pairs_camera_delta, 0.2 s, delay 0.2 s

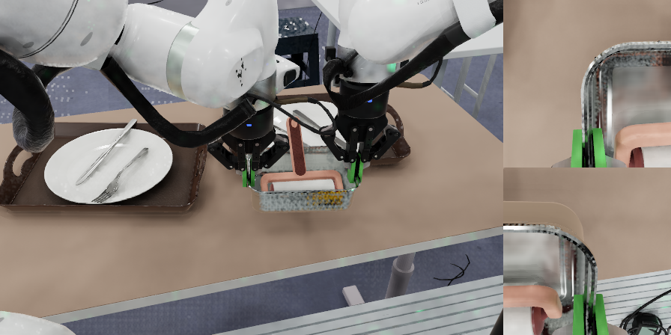R 174 10 831, 0 87 49, 100 -2 2, 8. L -5 16 825, 0 71 71, 100 -2 2, 8. Camera 632, 0 -79 -61

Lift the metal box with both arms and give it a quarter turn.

R: position x=-2 y=+3 z=-7 rotation rx=+0.1 ry=+3.8 rz=+2.9 grip=-8 | L: position x=-1 y=-6 z=+5 rotation rx=+0.0 ry=+3.8 rz=+2.8 grip=-8
